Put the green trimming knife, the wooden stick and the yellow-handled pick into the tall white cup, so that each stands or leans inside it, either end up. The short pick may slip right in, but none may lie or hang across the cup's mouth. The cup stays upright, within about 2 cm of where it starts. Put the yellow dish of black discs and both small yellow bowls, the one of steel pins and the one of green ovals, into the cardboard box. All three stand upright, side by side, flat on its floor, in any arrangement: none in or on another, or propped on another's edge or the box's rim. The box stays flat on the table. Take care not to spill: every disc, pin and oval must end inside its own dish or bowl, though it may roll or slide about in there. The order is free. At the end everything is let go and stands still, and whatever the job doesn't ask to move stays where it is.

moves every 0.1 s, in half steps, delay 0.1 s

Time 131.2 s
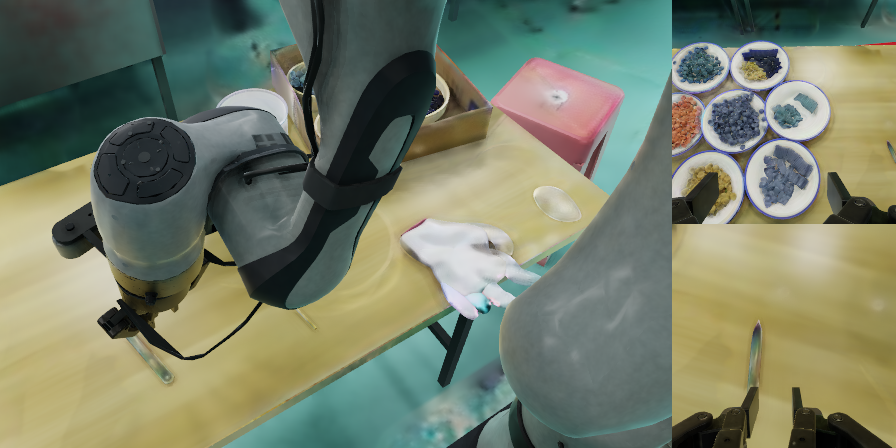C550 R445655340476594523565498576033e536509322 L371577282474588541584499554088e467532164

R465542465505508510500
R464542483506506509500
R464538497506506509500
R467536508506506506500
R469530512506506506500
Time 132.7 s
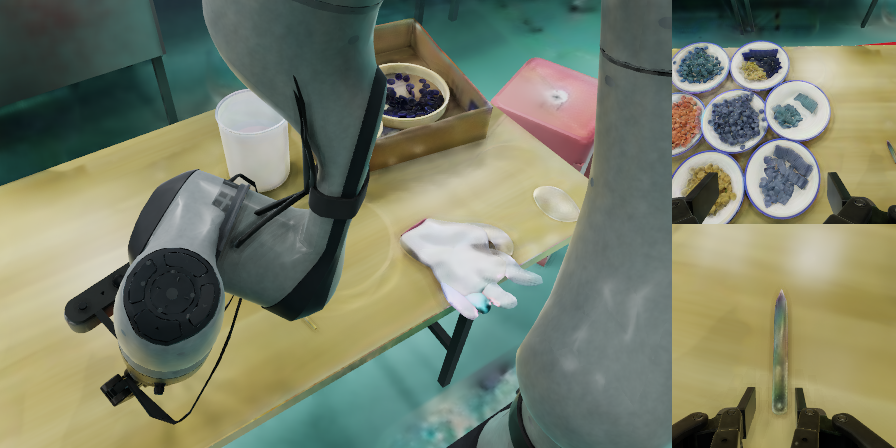C550 R443669330471591528568499573036e524516330 L371577282474588541584499554088e467532164

R477500519505504503500
R479500515
R486500508
R492502505
R497500501
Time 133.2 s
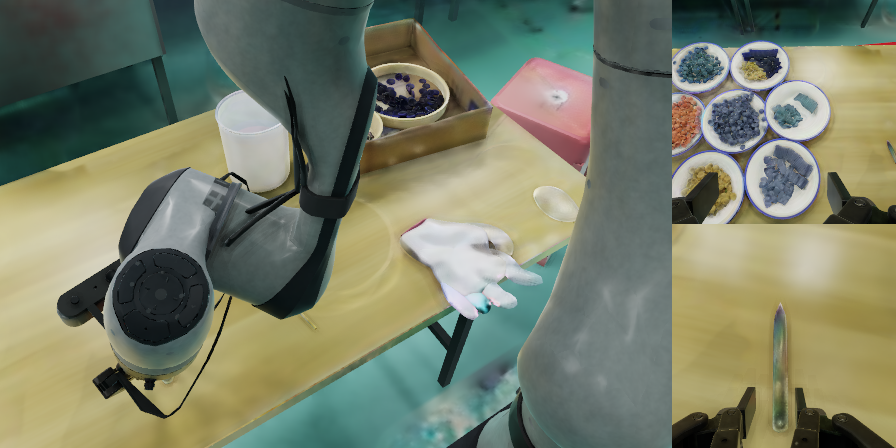C550 R441669332470590531569499572036e523517330 L371577282474588541584499554088e467532164

hold
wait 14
R505502503
R507508504500498500500
R507508504
R509514505
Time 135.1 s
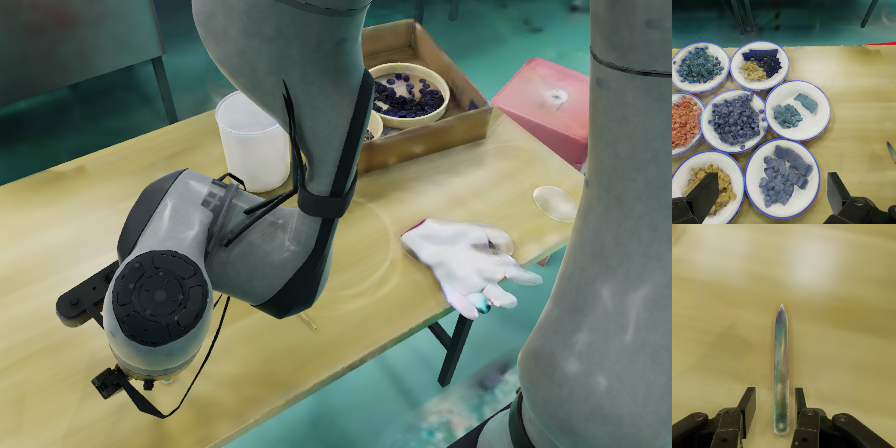C550 R440669333469590531569499572036e522517331 L371577282474588541584499554088e467532164

R509518505
R509524505
R508528502
R508532502
R507534500
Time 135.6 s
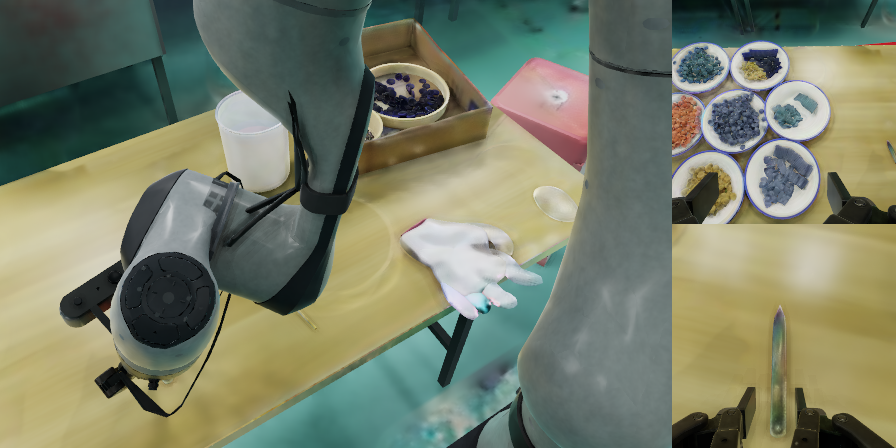C550 R440670333468590531569499573036e522518331 L371577282474588541584499554088e467532164

R504534500
R502534501
R497534501
R496534500
R493534500
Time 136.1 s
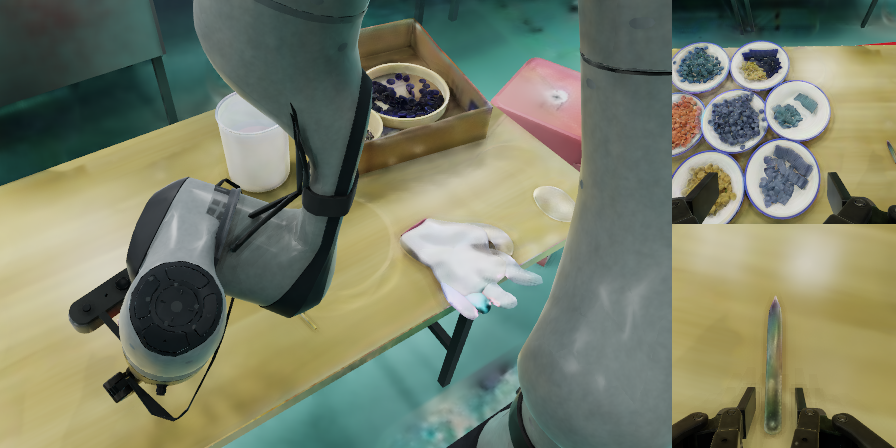C550 R442673333469590531569498573036e521519333 L371577282474588541584499554088e467532164

R493534500
R493534500
R500500500500500500500
hold
hold
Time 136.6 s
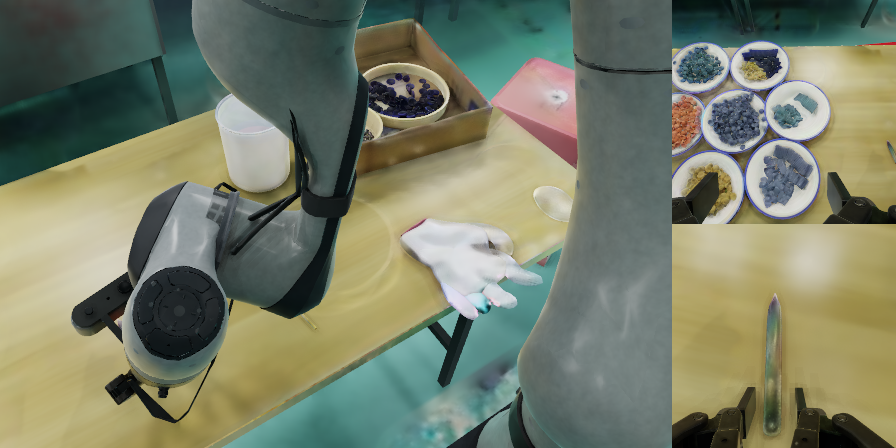C550 R442674333469590532569498573036e520520334 L371577282474588541584499554088e467532164

hold
R500500500500500500464
R500500500500500500464
R500500500500500500464
R503502502500500500479
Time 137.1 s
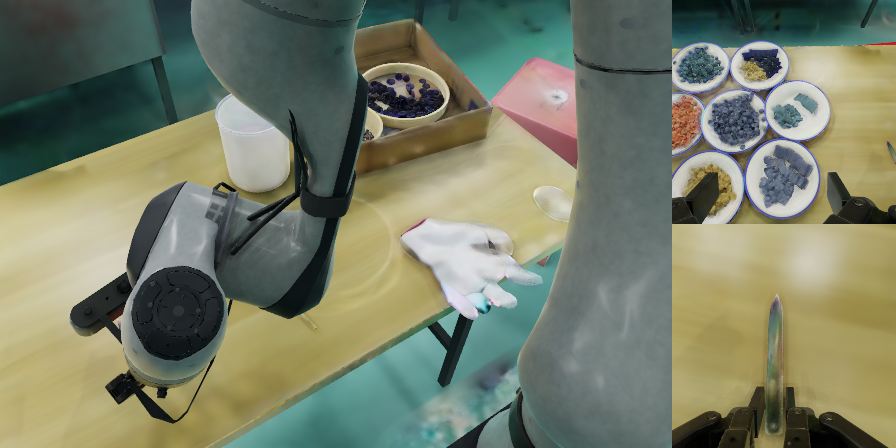C550 R441674333469590531569498573017e520520334 L371577282474588541584499554088e467532164

R503502502500500500486
R503502502500500500486
R503502502500500500486
R503502502
R503502502
R503502502
R503502502
R506478506
R508456510
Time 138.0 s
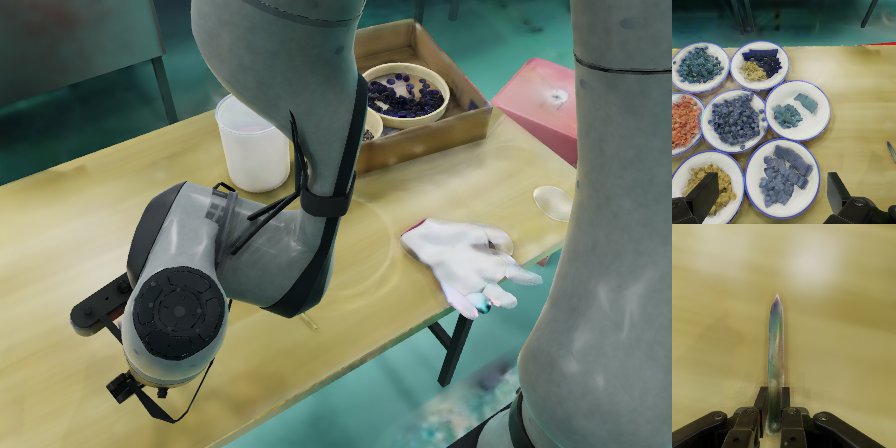C550 R441674333468590531568499573014e521520333 L371577282474588541584499554088e467532164

R511424516
R514394520
R513406517
R512428512
R511456505
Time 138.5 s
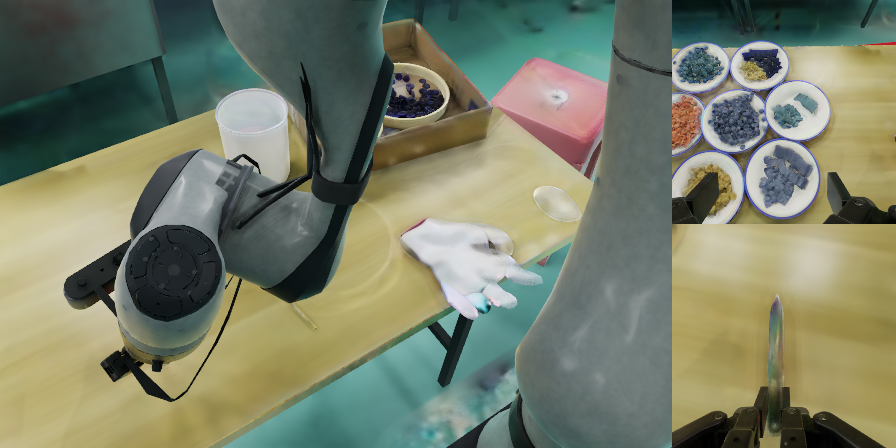C550 R442665336468590531569500572014e526514328 L371577282474588541584499554088e467532164

R508478495
R502488492
R499490495
R497490498
R497492501
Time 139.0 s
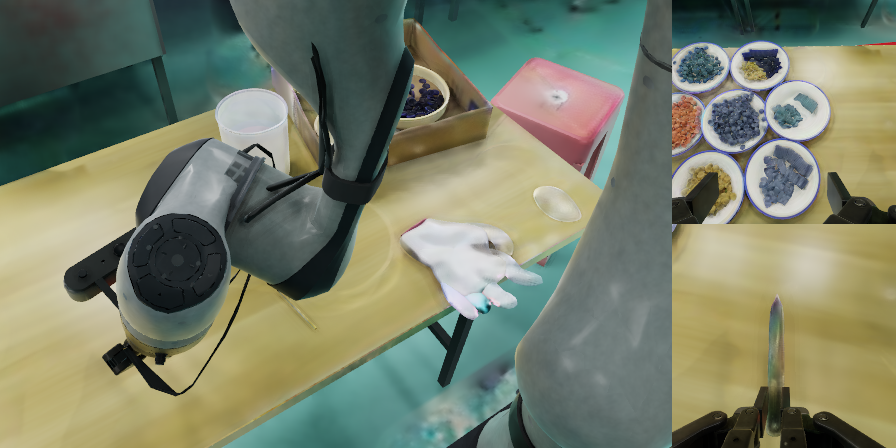C550 R443661336469590531569499572014e529512324 L371577282474588541584499554088e467532164

R499494502
hold
hold
hold
hold
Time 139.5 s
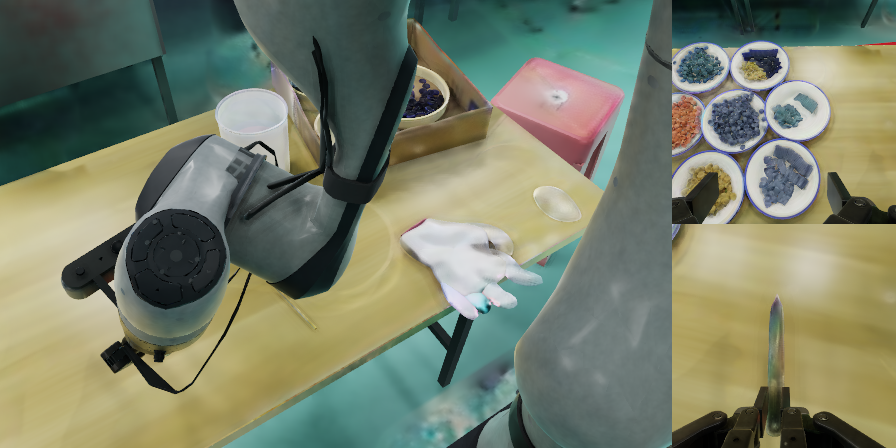C550 R443660336469590531568498573014e530511323 L371577282474588541584499554088e467532164

hold
R501478505496496495490
R504456512492490490490
R508442521489486487490
R516438535493484489490
R519452530497488493490
R531440542492482486490
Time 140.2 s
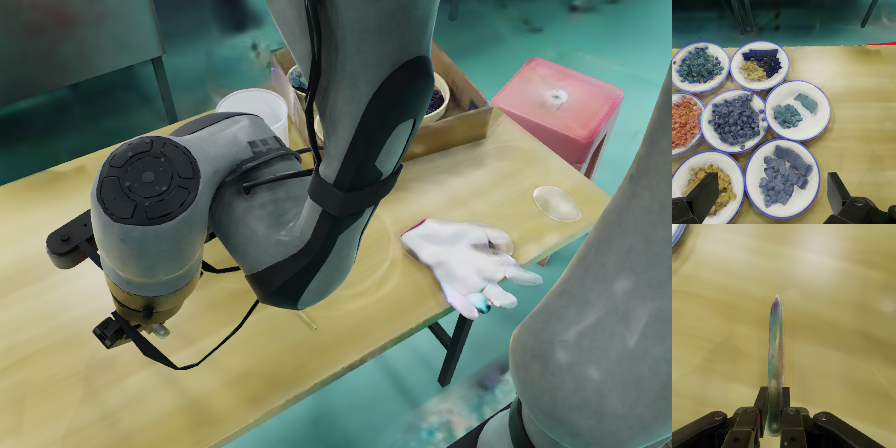C550 R443653339473594523564499577014e535508319 L371577282474588541584499554088e467532164

R541430560487476478490
R549412581481468470490e553476394
R564394607478460463490e553478408
R558406589478464468490e545484422
R561392596472458465490e539488447
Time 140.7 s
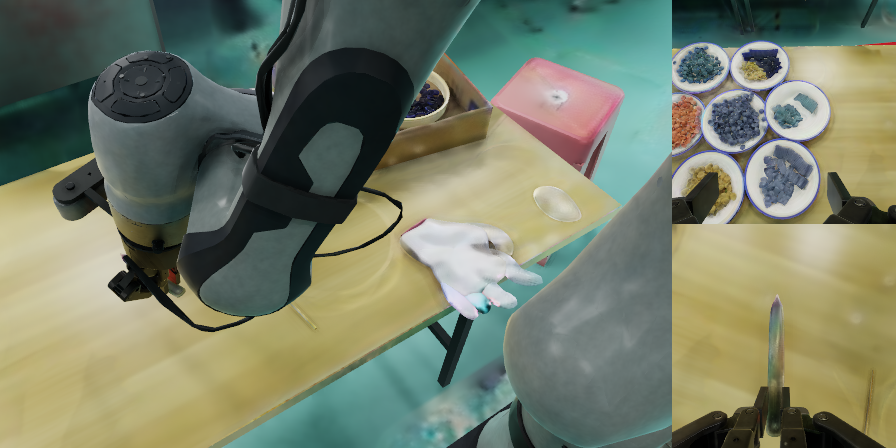C550 R448646349482597519558495581014e541505310 L371577282474588541584499554088e467532164

R557384602469454462490e529492480
R555378613467454461490
R548384621470456461490
R542400624474462461490
R532432609480468464490
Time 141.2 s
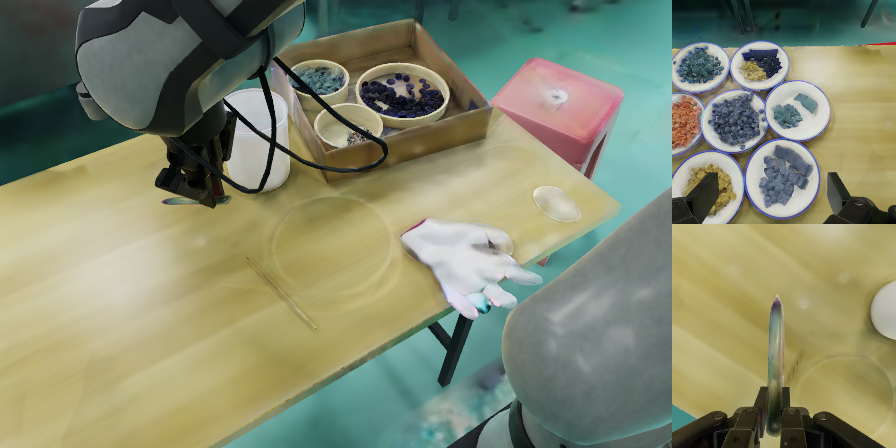C550 R461628367501600505537495593014e547503303 L371577282474588541584499554088e467532164

R525458602484472465490
R520476599487476467490
R510494581489482475490
R512494584491484476490
R518488593493482473490
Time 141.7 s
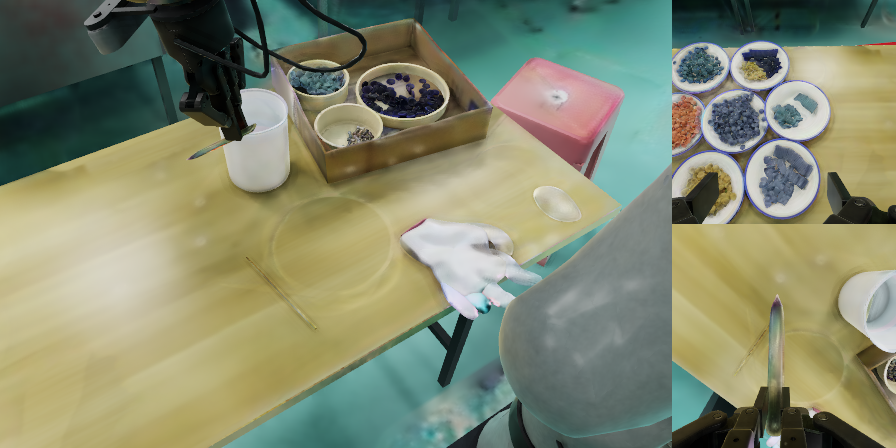C550 R469614382518598499520497598014e545504312 L371577282474588541584499554088e467532164

R527480603494480468490
R517486588495484474490
R516492594495484474490
R519494600496482472490
R524492611496480467490
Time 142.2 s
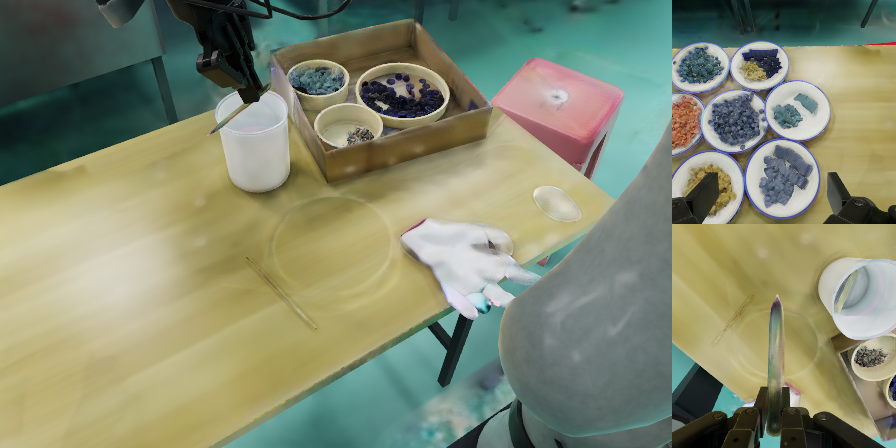C550 R473608393531595499509498600014e541507321 L371577282474588541584499554088e467532164

R516500594497486475490
R513508599498486473490
R513514606500484469490
R517514618502482466490
R507520596500488472490
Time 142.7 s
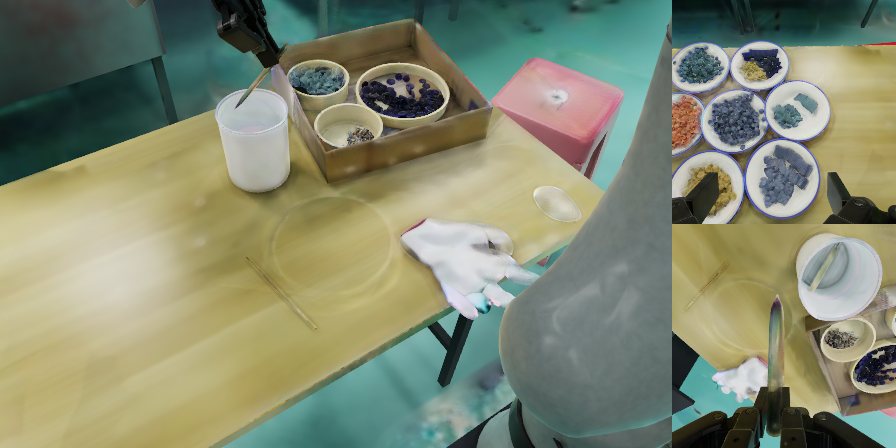C550 R478604406543590502497499600014e538511331 L371577282474588541584499554088e467532164

R504534598502486471490
R502542604504482467490
R503544603505482465490
R490568590505482465490
R482590576506482466490
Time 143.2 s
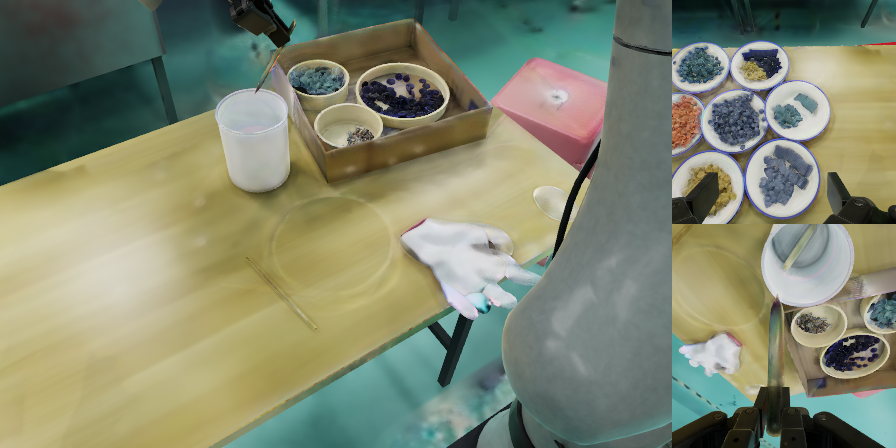C550 R480605421555583510484499599014e531519341 L371577282474588541584499554088e467532164

R478594564507484469490
R473602544507490474490
R469604535507496481490
R472592530507500485490
R472594527509502489490
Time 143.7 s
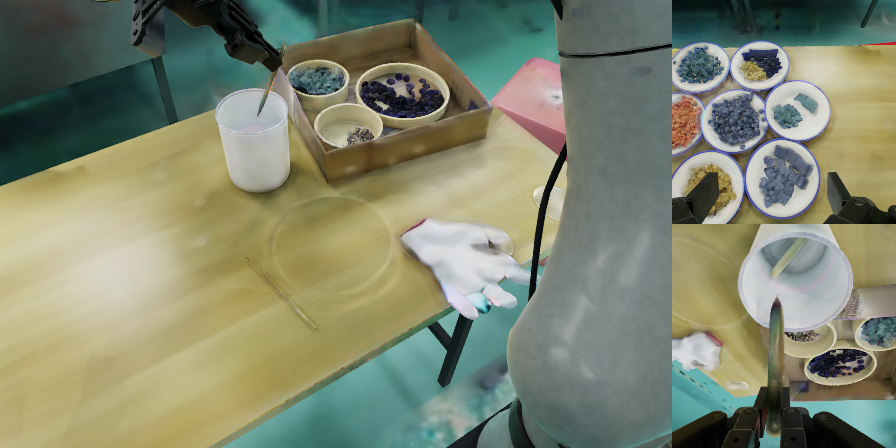C550 R476619425562577515474502597014e523528348 L371577282474588541584499554088e467532164

R472594527511504490490
R472592527512504491490
R476580528513504489490
R481574528513504489490
R483566527513502489490
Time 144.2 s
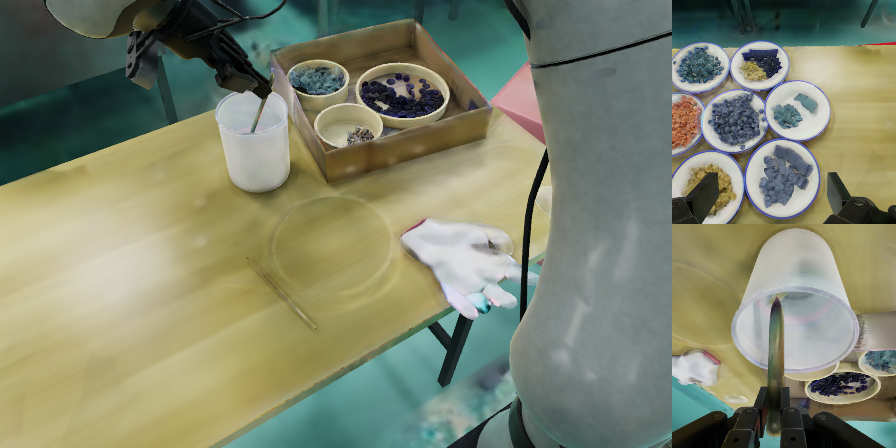C550 R472630425563577514474504597014e519534351 L371577282474588541584499554088e467532164

R485562528512502491490
R488558528512502491490
R491554527512504491490
R492552528513504489490
R491552527515502490490
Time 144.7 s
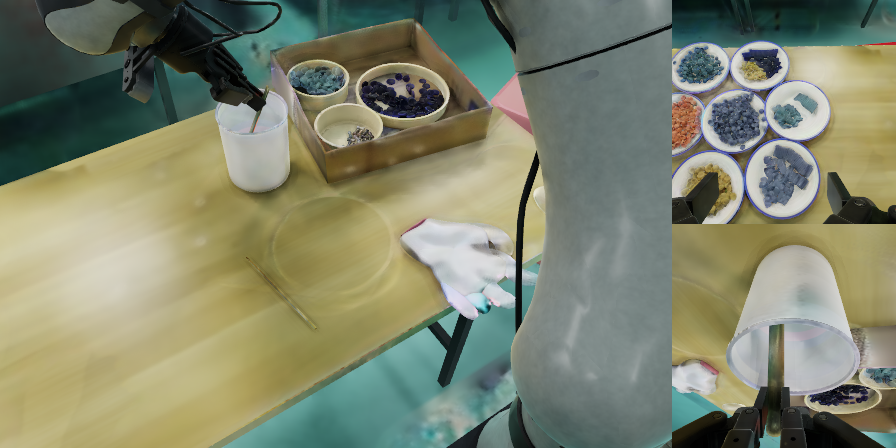C550 R469636424563577513474504597014e516538353 L371577282474588541584499554088e467532164

R492554525515502490490
R493550526513502489490
R496544526513502489490
R500538528513502489490
R500536528513502489490
